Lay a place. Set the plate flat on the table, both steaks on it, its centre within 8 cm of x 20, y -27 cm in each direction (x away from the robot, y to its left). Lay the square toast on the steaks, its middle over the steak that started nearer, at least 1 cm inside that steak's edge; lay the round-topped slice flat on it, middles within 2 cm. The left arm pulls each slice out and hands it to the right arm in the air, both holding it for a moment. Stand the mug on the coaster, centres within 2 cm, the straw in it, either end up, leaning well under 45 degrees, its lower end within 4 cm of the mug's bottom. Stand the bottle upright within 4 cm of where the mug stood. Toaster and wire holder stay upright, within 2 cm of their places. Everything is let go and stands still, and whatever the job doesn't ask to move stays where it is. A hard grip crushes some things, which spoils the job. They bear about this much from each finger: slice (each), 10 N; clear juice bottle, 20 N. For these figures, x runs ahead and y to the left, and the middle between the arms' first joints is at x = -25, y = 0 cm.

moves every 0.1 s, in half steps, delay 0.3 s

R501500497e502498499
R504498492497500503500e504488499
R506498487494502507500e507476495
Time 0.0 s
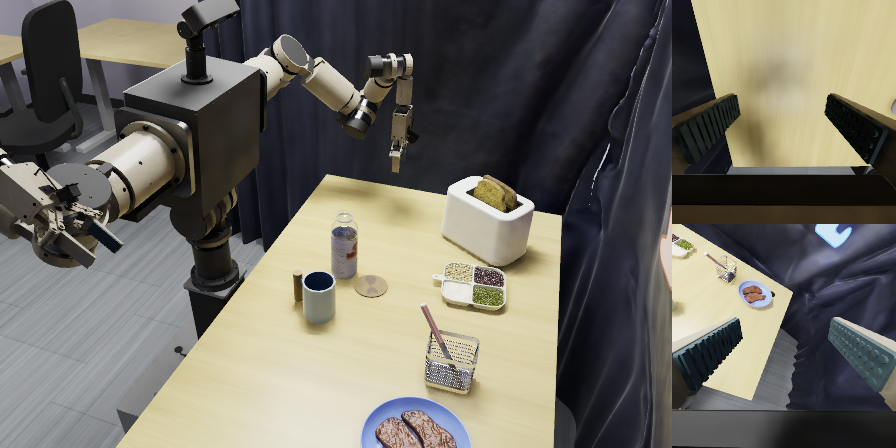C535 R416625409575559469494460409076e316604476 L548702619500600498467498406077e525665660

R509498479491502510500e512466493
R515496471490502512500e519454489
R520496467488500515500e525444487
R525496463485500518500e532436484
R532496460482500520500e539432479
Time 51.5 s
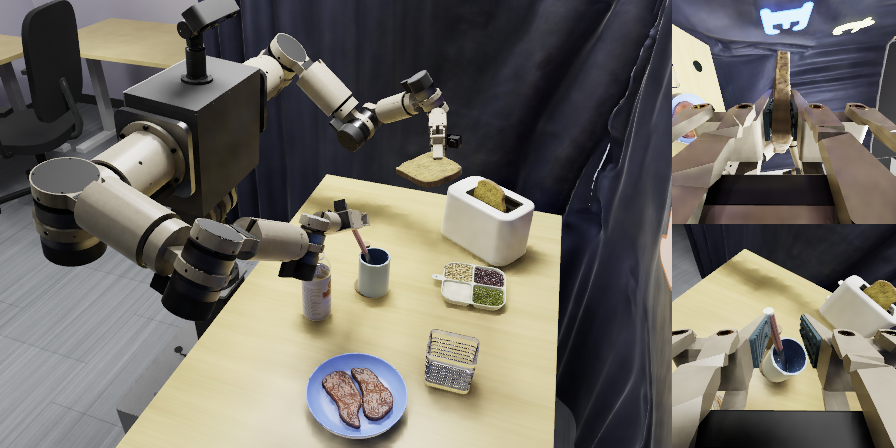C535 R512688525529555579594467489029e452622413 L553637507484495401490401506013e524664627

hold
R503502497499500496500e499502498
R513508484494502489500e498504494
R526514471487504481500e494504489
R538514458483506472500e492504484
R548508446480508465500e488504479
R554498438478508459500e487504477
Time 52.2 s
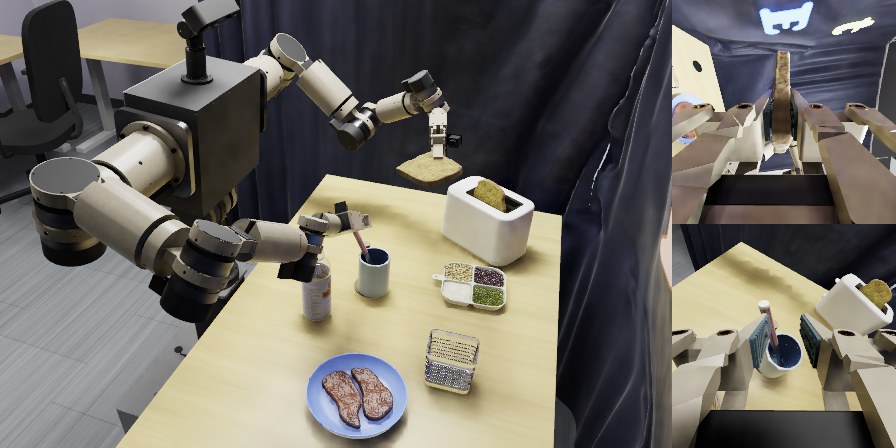C535 R515690521535556575591459489029e451622412 L553637507484495401490401507013e524664627

R559480435478508453500e484506474
R561460435478508446500e483504472
R554438439481508443500e481504471
R546418445485508442500e479504472
R531404452489506440500e479504472
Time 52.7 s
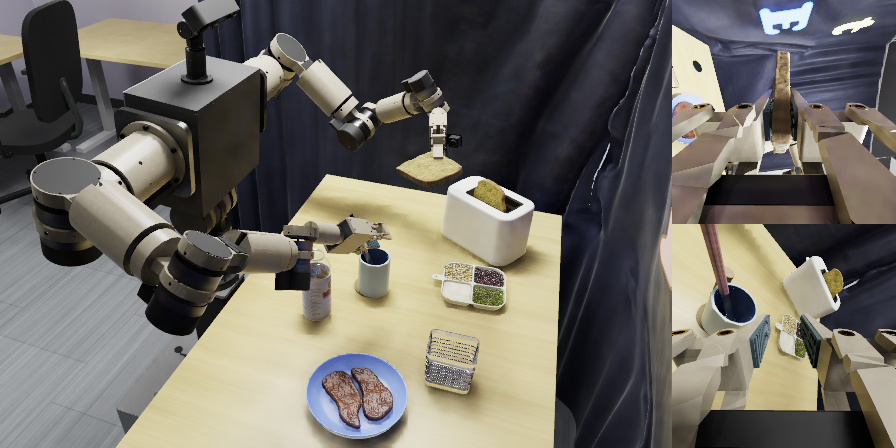C535 R530686505563549560564423495029e448623406 L553637507484495401490401507013e524664627

R515394460491504441500e480504473
R500390466494504444500e480504475
R488392473496504448500e482504479
R480404480499502456500e485504482
R475420486501500463500e486502486
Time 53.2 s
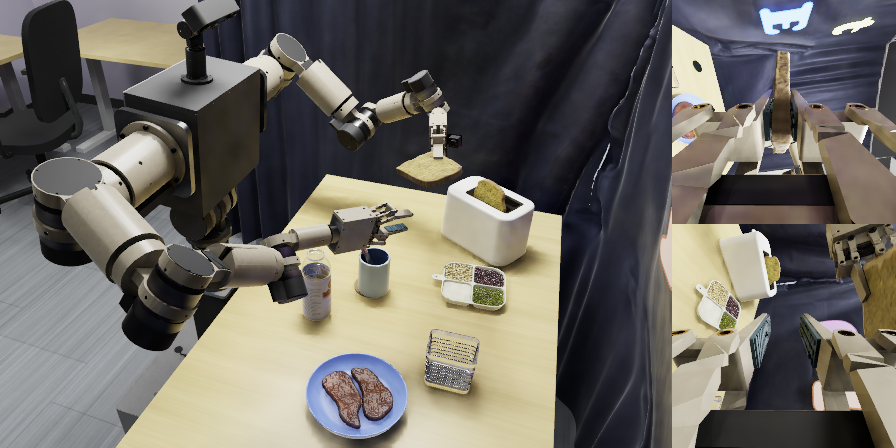C535 R537658492585511552512401502029e442624399 L553637507484495401490401507013e524664627

R479442489501500474500e490502489
R487468494500500487500e493500494
R495488498e497500497
hold
hold
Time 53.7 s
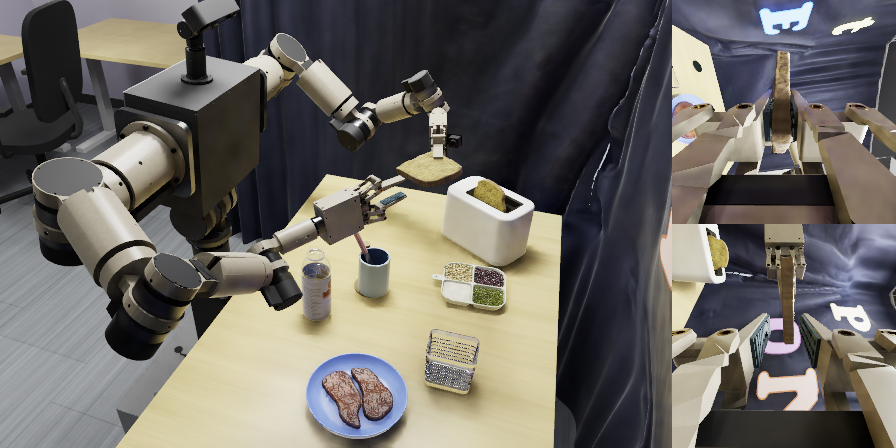C535 R532639489585486551483401502029e440625395 L553637507484495401490401507013e524664627

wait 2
R523500517499500498500e517504517
R566496546494502496500e547508553
R571492553494502496500e549506559
R533492531e524502531
R505496507
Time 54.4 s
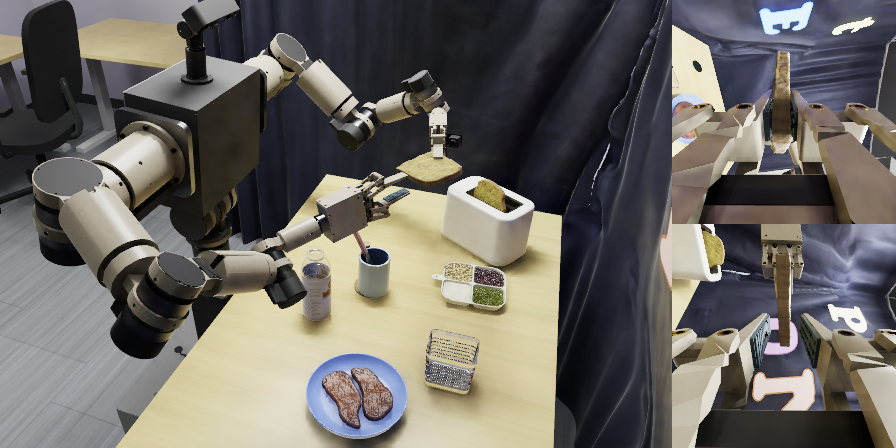C535 R539639493585486551481402504029e442625398 L553637507484495401490401507013e524664627

hold
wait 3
R501500502500500500495
R501500502500500500495
R500500500500500500495
R500500500500500500495e503482508
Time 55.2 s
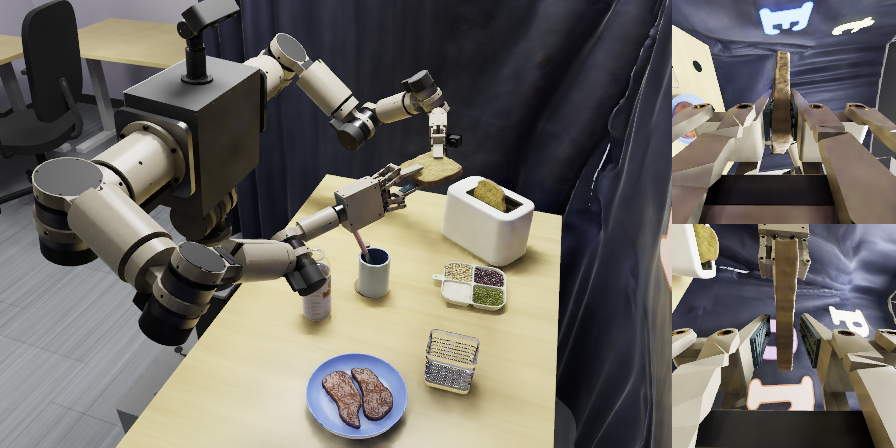C535 R543638497585486551480402505028e447625404 L553637507484495401490401507012e524664627

R500500500500500500495e503482508
R501500502500500500495
R500500500500500500495
R500500500500500500495
R500500500500500500495
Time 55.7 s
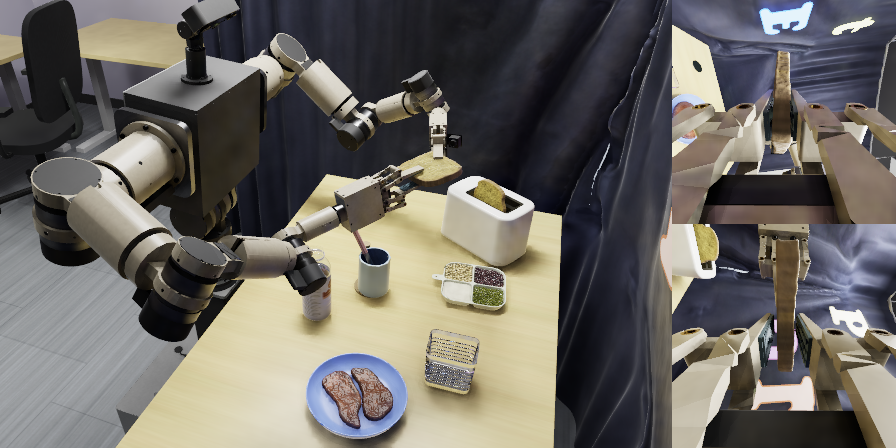C535 R543638497585486551480402505020e447624404 L553637507484495401490401507012e524664627

R500500500500500500495
R500500500500500500495
hold
R500500500500500500508
hold
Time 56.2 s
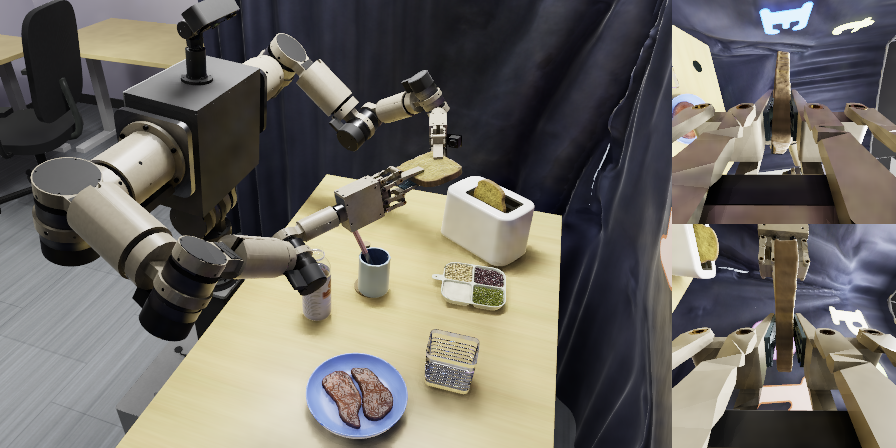C535 R543638497585486551480402505014e447624405 L553637507484495401490401507012e524664627

hold
hold
L500500500500500500518
L501500502500500500518
L501500502500500500513
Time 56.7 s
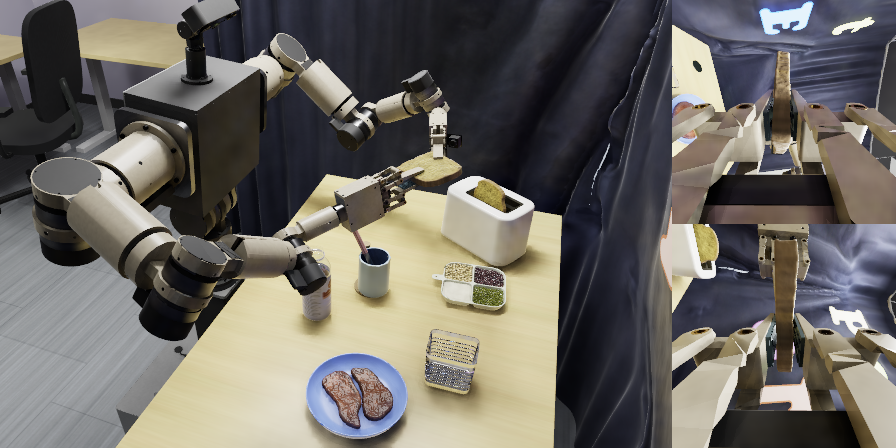C535 R543638497585486551480402505014e447624405 L553637507484495401490401507014e524664627

hold
hold
hold
L508502533e501510525
L518506596e502524570
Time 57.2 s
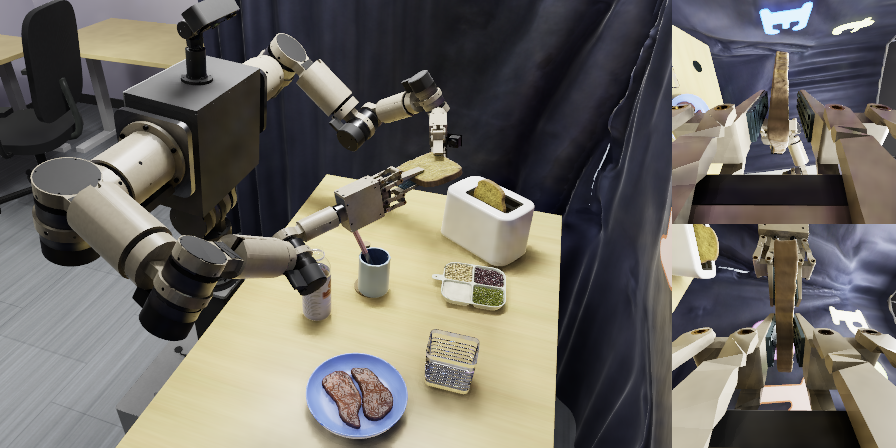C535 R543638497585486551480402505014e447624405 L553637507484495401490401507029e524664629

L518508606e501526578
L509506552e500512540
L502502510
hold
hold
hold
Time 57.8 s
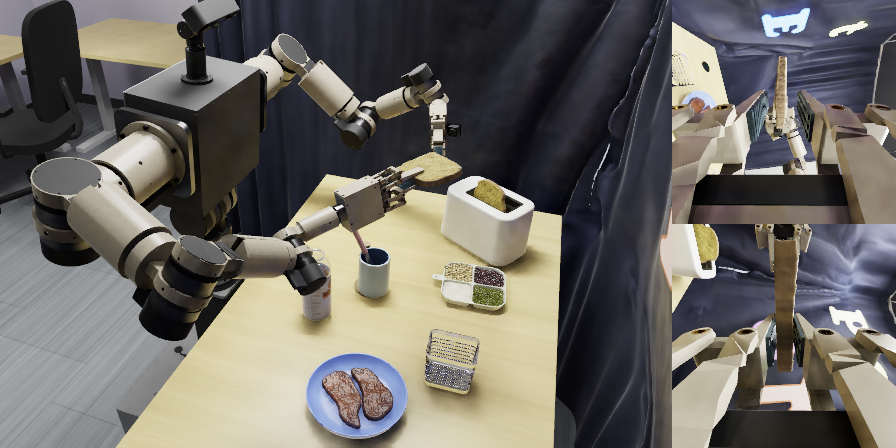C535 R543638497585486551480402505014e446624403 L556637523484495401489401507029e525667639

R499526481499502503500e495506491
R497590433496506512500e481516471
R482670377491510522500e460526449
R448728331488512532500e442532434
R404756309488512543500e427532429
R364752311491512546500e420530434
R343718334495510544500e424526445
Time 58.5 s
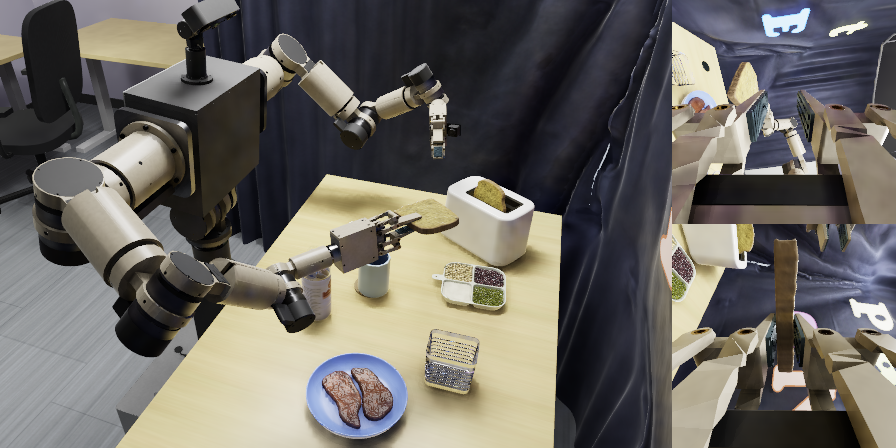C535 R538671473589502546496401511014e439628396 L556637523484495401489401507029e525667639

R350666372497508539500e435516458
R399596424498506524500e459508475
R460536472499502509500e484504491
R492506495
hold
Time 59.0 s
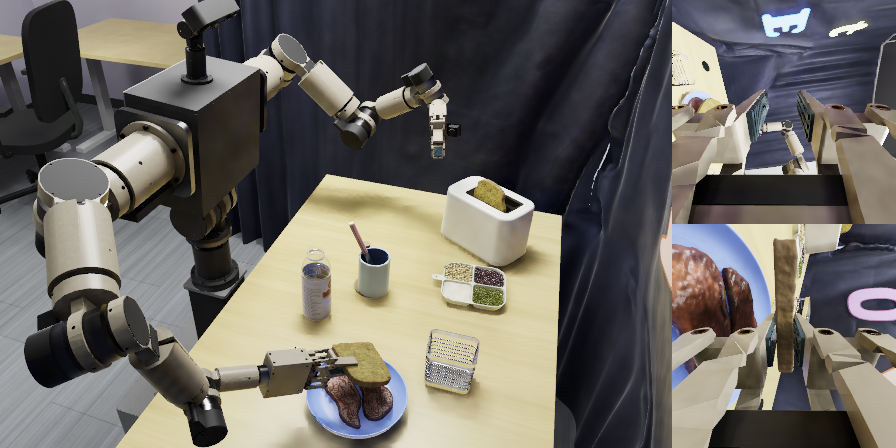C535 R503720436586535538532406515014e423634383 L556637523484495401489401507029e525667639

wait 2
R500512500
R500524500
R501530502
R500524500
R498514501
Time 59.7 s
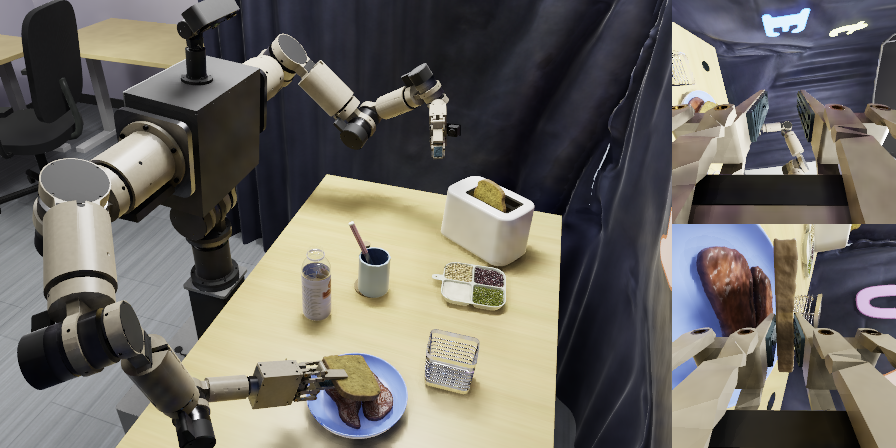C535 R502724435585535538532407515014e422636382 L556637523484495401489401507029e525667639

R500510500
R500504500500500500514
R498500501500500500510
R500500500500500500506
hold
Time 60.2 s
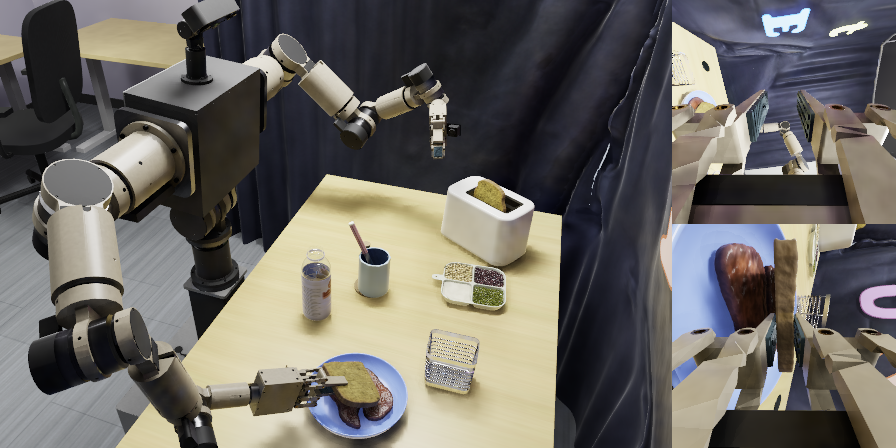C535 R502727435585536538532407515017e423639383 L556637523484495401489401507029e525667639

R490500495
R479500491
R477502489
R480502492
R483500494
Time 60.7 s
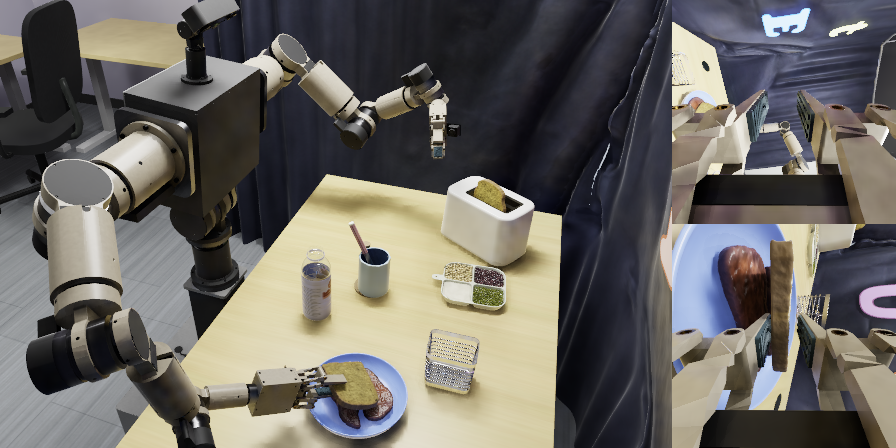C535 R500727434585535538532406514024e422639383 L556637523484495401489401507029e525667639

R485500493
R486502492
R492502495
R487494494500500500506
R480486492500500500506
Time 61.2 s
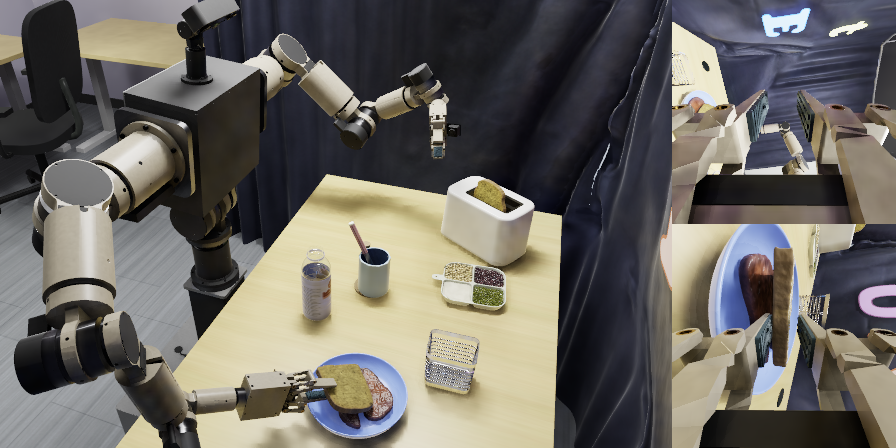C535 R495727432585535538532406514024e420638381 L556637523484495401489401507029e525667639

R479482491
R481482490
R486488492
R494496496
hold
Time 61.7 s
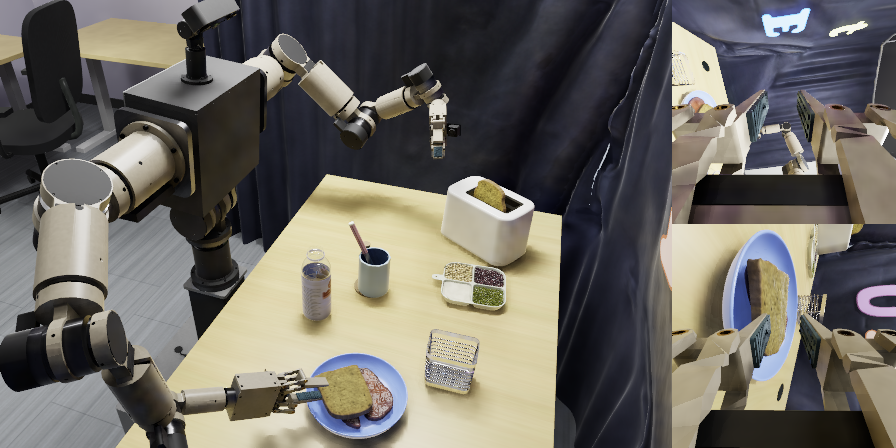C535 R491724430585535538532407514029e417636379 L556637523484495401489401507029e525667639

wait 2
L506512504504498494500e502498506
L518542515516494479500e506492521
L536580534532490458500e510484539
L558608558545488443500e514476555
L579622586554488433500e514470565
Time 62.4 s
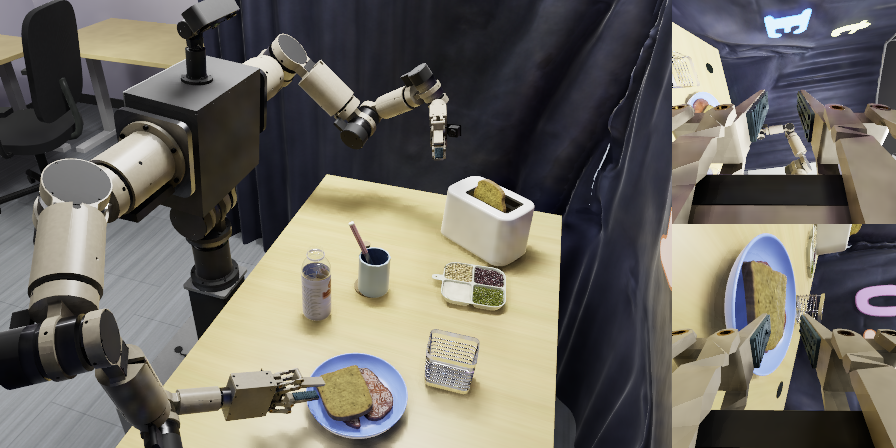C535 R490724430585535538532406514029e415635379 L558642524486502401483402501029e525666642

L595620614560488427500e512466572
L606604638563490428500e509462576
L607582652564492431500e506458573
L601556652562494437500e501460566
L585532637553498448500e497464555
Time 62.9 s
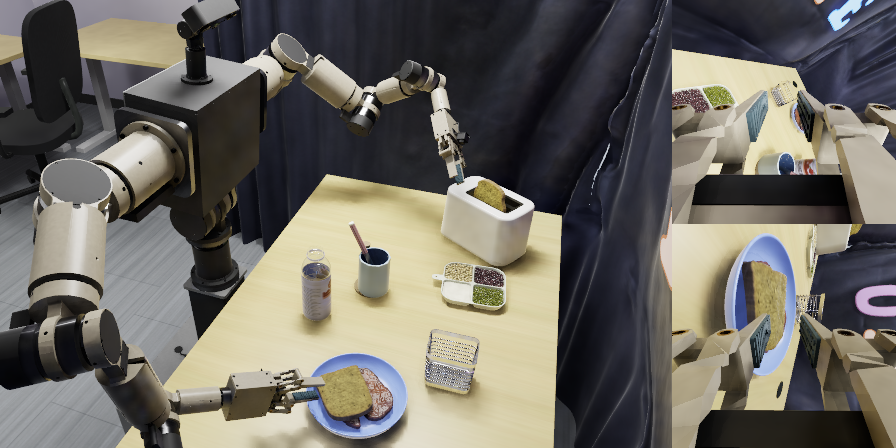C535 R490724430585535538532407514029e415635379 L580673550514552416432443453029e528659658

L561514607540498464500e496472542
L534504564524498478500e496482525
L513500523510500492500e499494509
L503500503
L500498500
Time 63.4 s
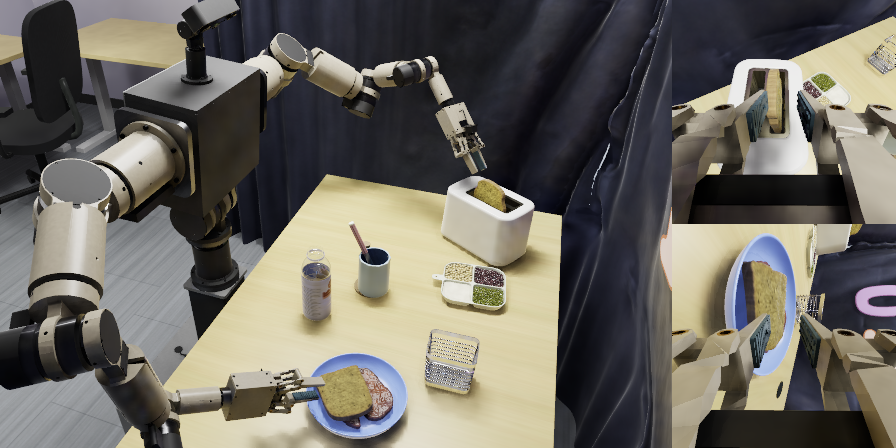C535 R490724430585535538532407514029e415635379 L600682582543571444421499438029e528651670

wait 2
L504510494
L509520490
L508524488
L508524488
L510524488
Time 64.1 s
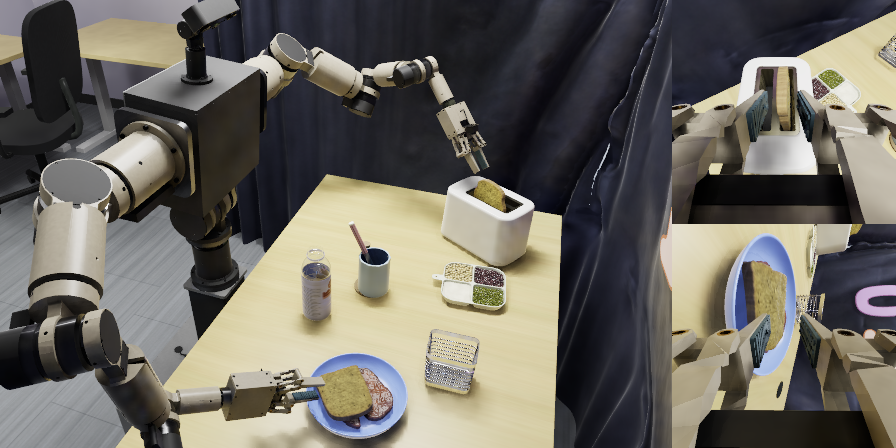C535 R490724430585535538532407514029e415635379 L601683581543571445421500438029e528651670

L507518491
L507516491
L510518488
L512520485
L511520483
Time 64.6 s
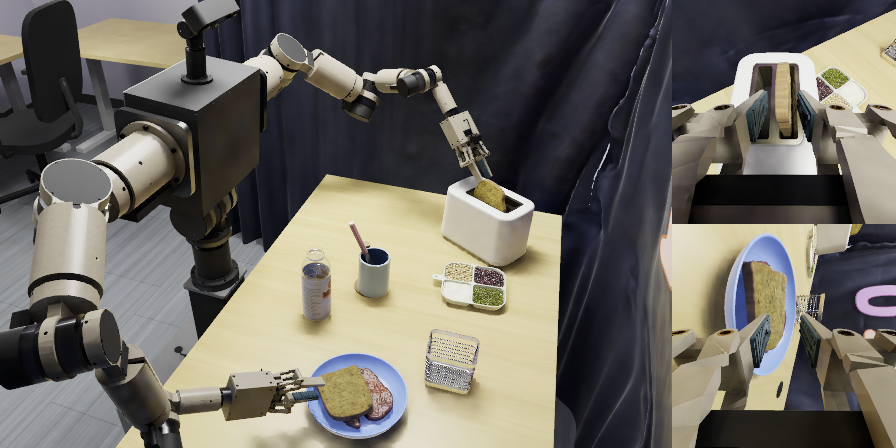C535 R490724430585535538532407514029e415635379 L604689578543571445421500438029e528653667

L507514489
L507514489
L510518486
L505512492
L501504497500500500495
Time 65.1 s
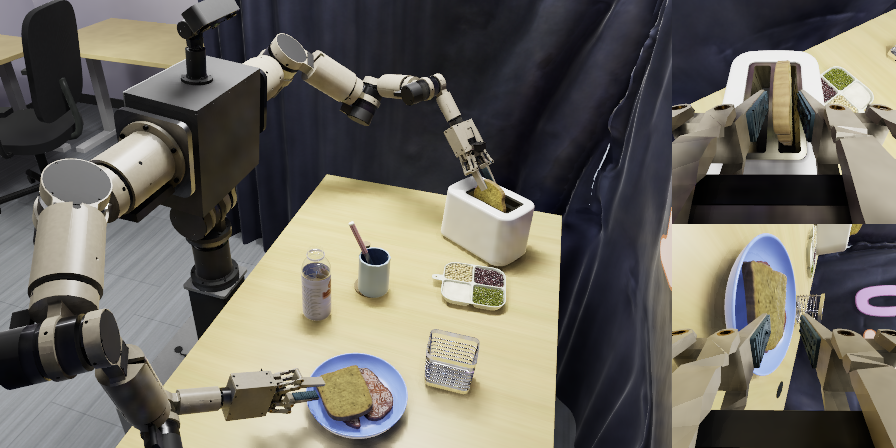C535 R490724430585535538532407514029e415635379 L606693575543571445421500438029e529655663

L500500500500500500495
L500500500500500500495
L500500500500500500495
L500500500500500500495
L500500500500500500495
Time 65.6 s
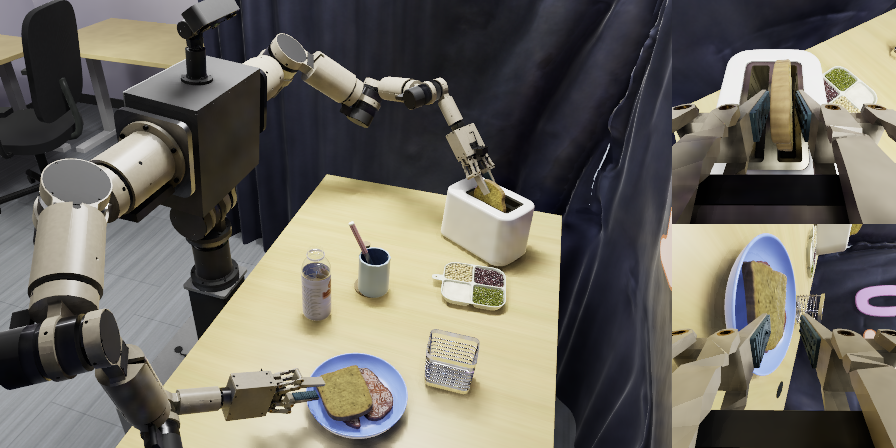C535 R490724430585535538532407514029e415635379 L607695574543571445421500438024e529656661

L500500500500500500495
L500500500500500500495
L500500500500500500495
L500500500500500500495
L500488500500500500495
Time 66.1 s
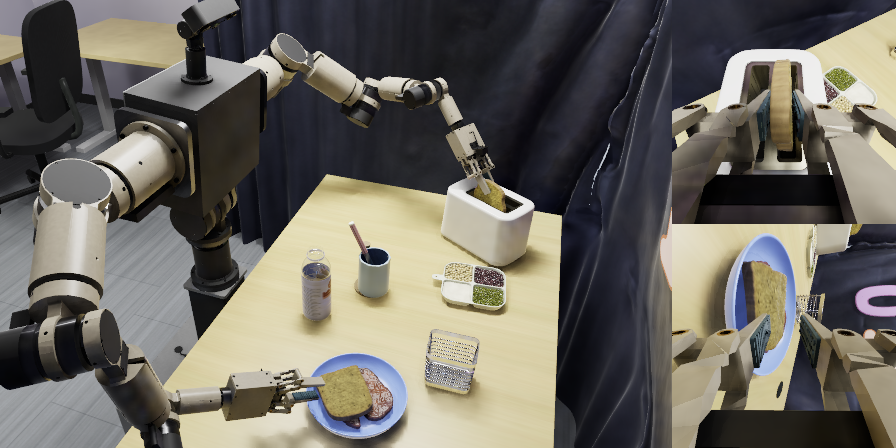C535 R490724430585535538532407514029e415635379 L607695574543571445421500438017e529655661

L500476500500500500495
L502470499500500500508
L502480499e500500494
L500480500e500502494
L499476498
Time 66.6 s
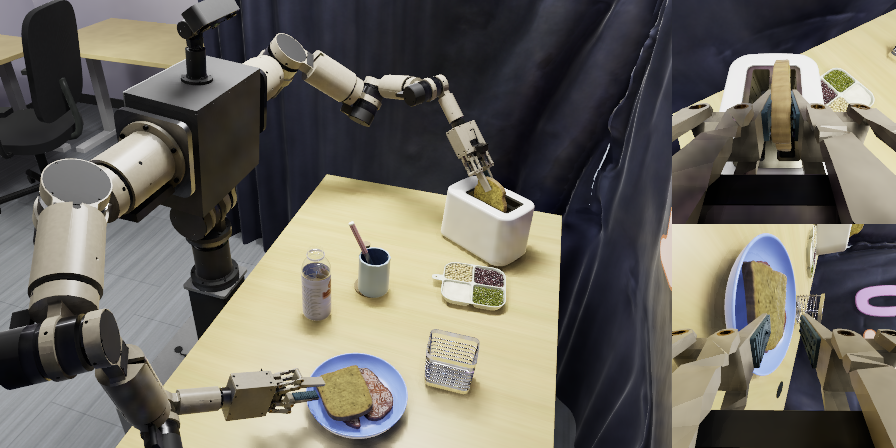C535 R490724430585535538532407514029e415635379 L607691574543571445421500438014e530654661

L500470500
L500470500
L502470499
L502470499
L500482500
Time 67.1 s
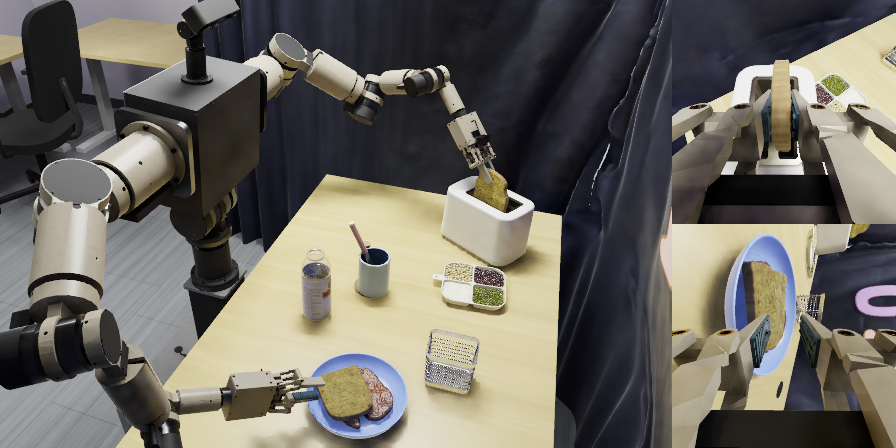C535 R490724430585535538532407514029e415635379 L607685574543571445421500438014e530652660

L500482500e499506492
L500476500e501502487
L501472497
L502470499
L500470500
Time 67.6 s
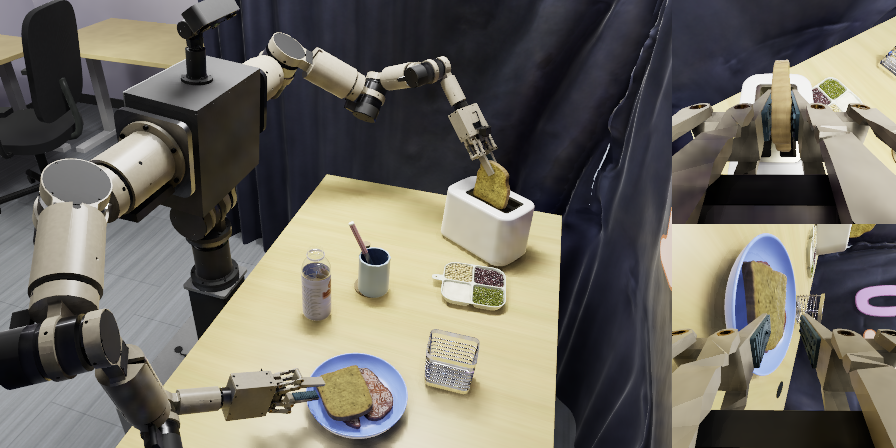C535 R490724430585535538532406514029e415635379 L607679574543571445421500438014e531649658

L500470500
L500480500e500502487
L500492500e498510490
hold
hold
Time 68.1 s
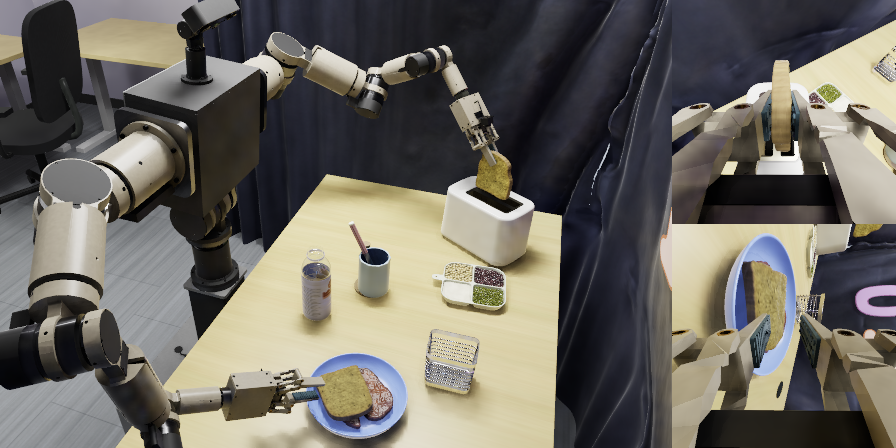C535 R490724430585535538532406514029e415635379 L607672574543571445421500438014e532646656

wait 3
L487504471493502505500e500508494
L447514398475508518500e498524473
L392520318454514536500e494544449
L339510267437516555500e486558428
L303486255431516572500e477564415
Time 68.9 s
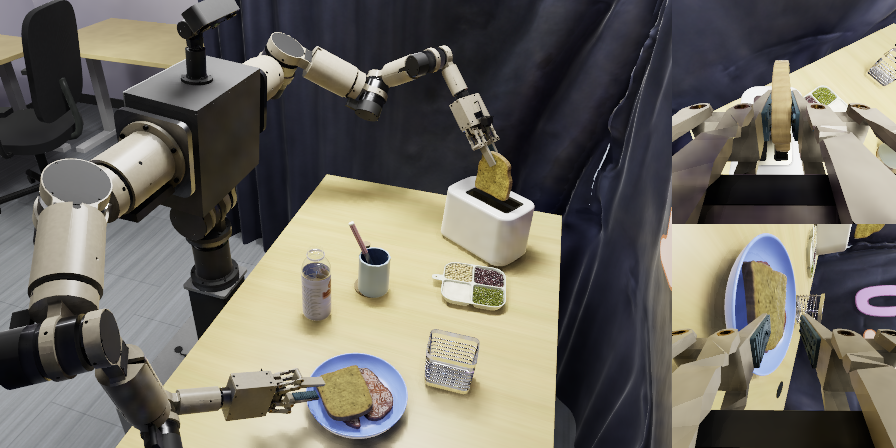C535 R490724430585535538532407514029e415635379 L602673563538568437420490441014e531650651

L290454273431516585500e469564409
L302428311439514589500e461558412
L335418359450510585500e459550424
L379428404464508569500e464538443
L430454449479506542500e477520466
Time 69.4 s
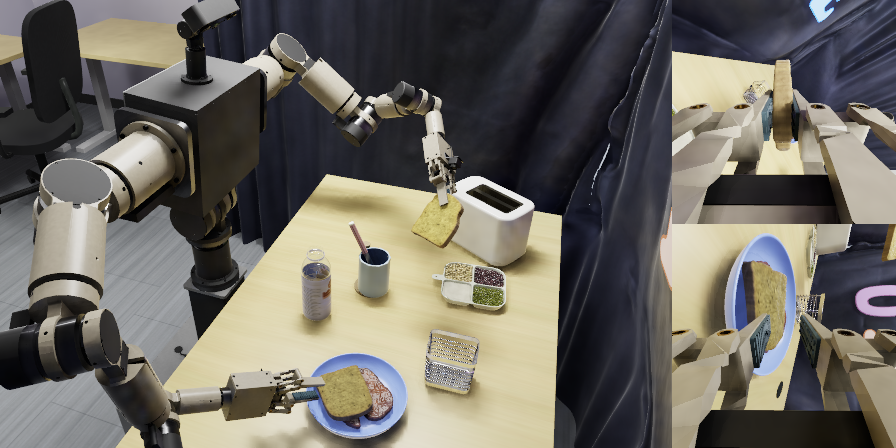C535 R490724430585535538532406514029e415635379 L552664503492525404451415482014e526663633

L474484482493502515500e491508486
L497498497
hold
hold
hold
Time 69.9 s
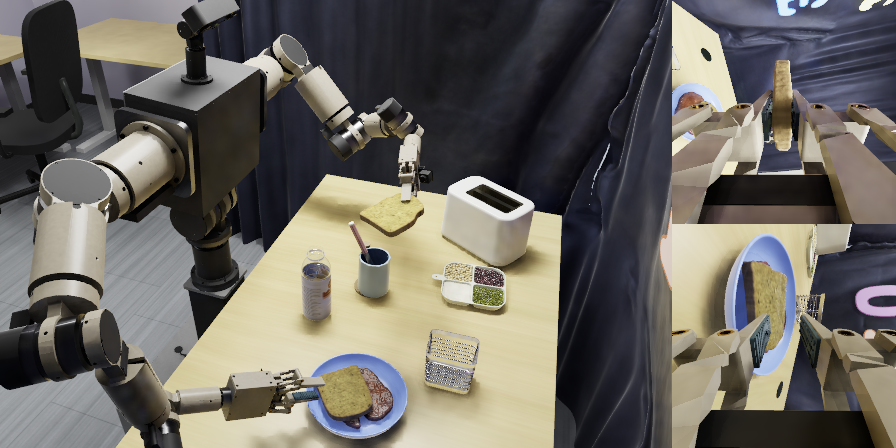C535 R490724430585535538532406514029e417634379 L536653490484504401482402499014e520670623

R552424553506494483500e518486508
R636246667519478442500e555456527
R602298631515482454500e543464523
R563256647518478451500e545452530
R540312613514482463500e534462522
R512356585510486471500e524470519
R504412550506492483500e515484512
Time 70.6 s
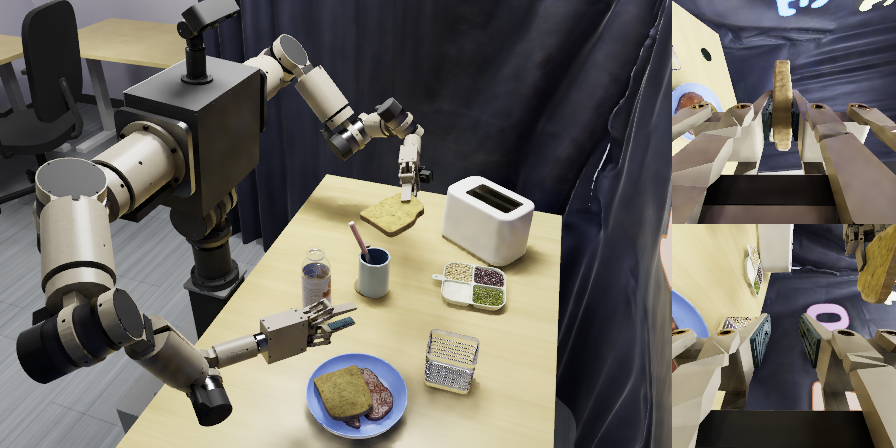C535 R511676460585498553495400504029e423628383 L536653490484504401482402499014e520670623

R500474517
hold
hold
hold
hold
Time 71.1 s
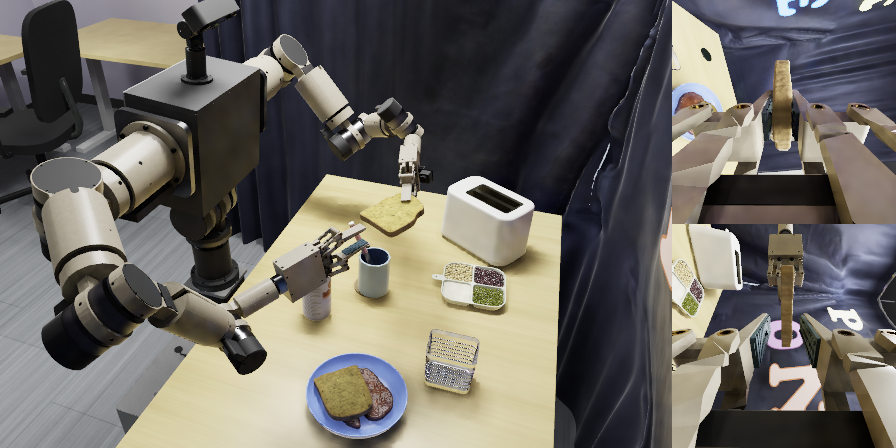C535 R512658471580485558482402499029e430623388 L536653490484504401482402499014e520670623

R521496516e517502511
R559488551497500499500e547506536
R565484559e551506541
R531488531e525504523
R505496507
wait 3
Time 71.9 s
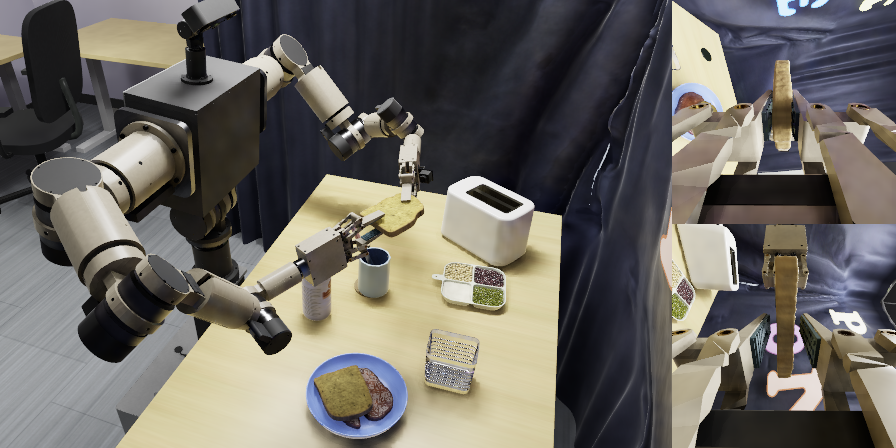C535 R522655480580485558482402500029e436623392 L536653490484504401482402499014e520670623

R500500500500500500495
R500500500500500500495
R500500500500500500495
R500500500500500500495
R500500500500500500495
R500500500500500500495
R500500500500500500495
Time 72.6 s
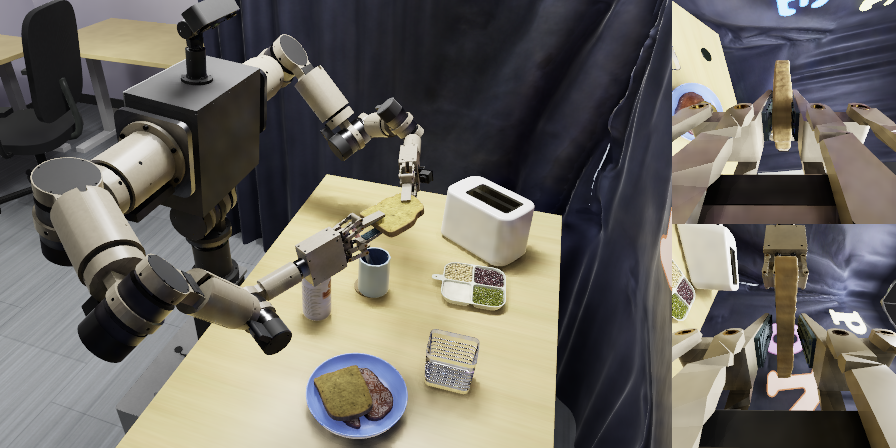C535 R522655480580485558482402500022e436623392 L536653490484504401482402499014e520670623

R500500500500500500495
R500500500500500500495
R500500500500500500495
R500500500500500500495
hold
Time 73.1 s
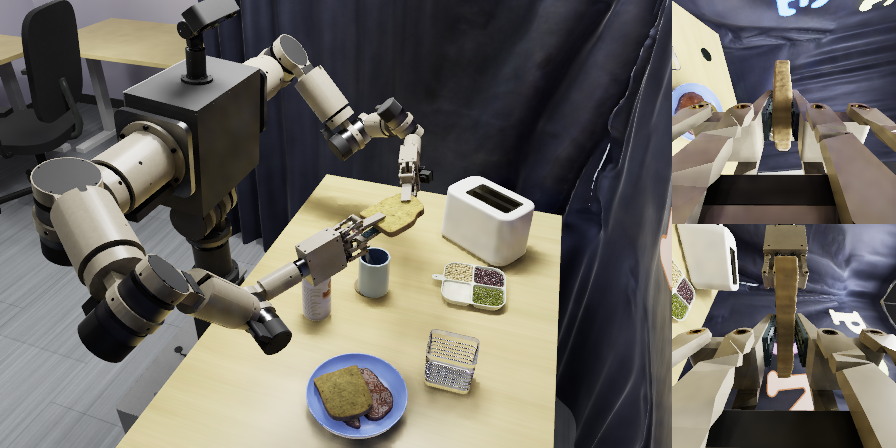C535 R522655480580485558482402500015e436623392 L536653490484504401482402499014e520670623

hold
hold
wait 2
L498500501500500500516
L498500501500500500516
L500502500500500500511
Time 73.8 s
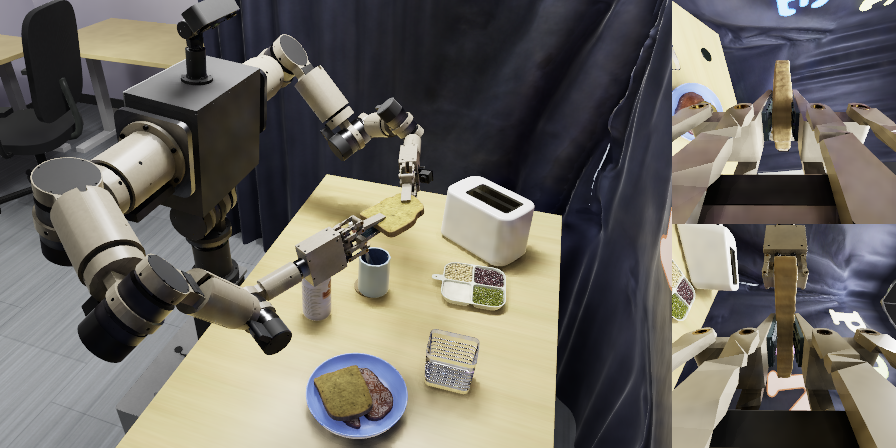C535 R522655480580485558482402500013e436623392 L536653490484504401482402499014e520670623

hold
hold
hold
L510498533e504508528
L520496595e511520581
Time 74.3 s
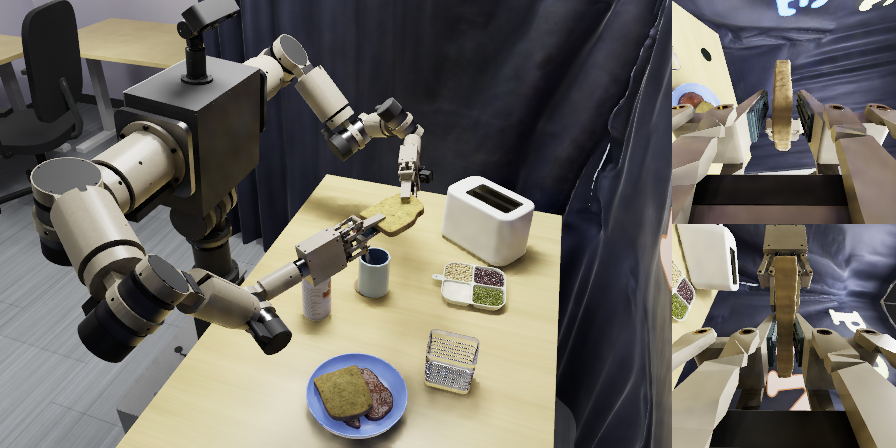C535 R522655480580485558482402500013e436623392 L536653491484504401482402499029e520671627

L518498606e511520592
L509502554e503510548
L502502512
hold
hold
hold
